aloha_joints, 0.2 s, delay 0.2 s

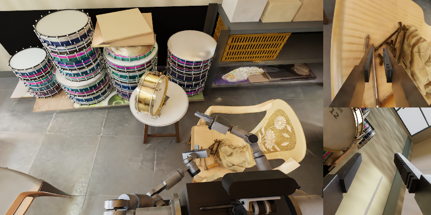R joints 123 -84 -107 -81 84 43 160, 512 -17 469, 55 84 2, -64 40 65, 43. L joints -97 -114 143 -56 20 39 -63, 448 -97 88, 47 -49 -74, -13 -86 49, 15. Camera -46 230 1328, 58 -4 -81, -7 -100 1
[-1.694, -1.991, 2.488, -0.986, 0.351, 0.672, -1.106, 0.16, 2.140, -1.471, -1.874, -1.413, 1.461, 0.752, 2.788, 0.47]

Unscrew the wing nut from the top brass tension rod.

[-1.741, -1.985, 2.445, -1.015, 0.331, 0.731, -1.130, 0.16, 2.140, -1.471, -1.874, -1.413, 1.461, 0.752, 2.788, 0.47]
